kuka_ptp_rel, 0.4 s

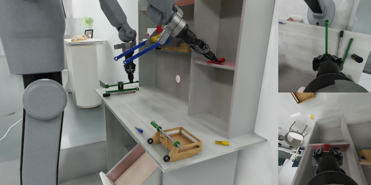R joints 42 60 -97 100 -41 -11 -66, 650 -209 294, 73 -27 -63, 28 95 -8, 28. L joints 131 63 -31 -85 10 -31 1, 490 325 99, 3 -14 -99, -22 97 -14, 12. Camera 25 -881 410, 38 88 -28, 92 -40 0

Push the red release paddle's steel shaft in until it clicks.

R: GRIP(0.0)
L: PTP_REL {A1 -7.69, A2 -5.45, A3 3.27, A4 -8.49, A5 -3.64, A6 1.17, A7 -0.57}
L: GRIP(0.0)
